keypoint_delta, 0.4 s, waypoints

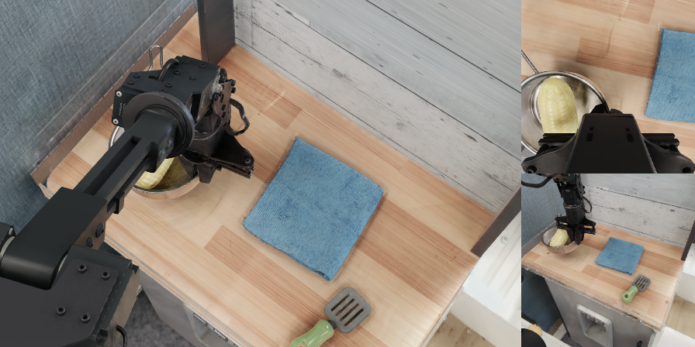R -54 711 306, -1 100 -1, 91 0 -42, 6. Camera 766, 0 92 39, 100 0 0

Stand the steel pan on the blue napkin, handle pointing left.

R599498494500499494492500517
